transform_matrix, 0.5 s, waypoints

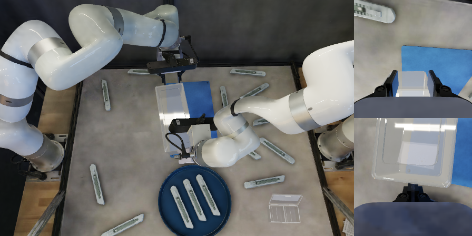R -37 37 68, 25 36 -90, 20 -93 -31, 0. L 280 69 65, -31 -3 -95, 11 -99 0, 50. Camera -323 60 978, 43 -1 -90, -3 -100 -1
right matrix: 0.947 0.198 0.254 -0.037 0.098 -0.929 0.357 0.037 0.306 -0.313 -0.899 0.068; gripper: 0.000
left matrix: 0.946 0.109 -0.306 0.280 0.104 -0.994 -0.032 0.069 -0.308 -0.002 -0.952 0.065; gripper: 0.050

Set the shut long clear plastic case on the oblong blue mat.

right matrix: 0.947 0.177 0.268 -0.025 0.077 -0.935 0.346 0.016 0.312 -0.307 -0.899 0.068
left matrix: 0.948 0.077 -0.309 0.291 0.075 -0.997 -0.019 0.039 -0.309 -0.005 -0.951 0.064
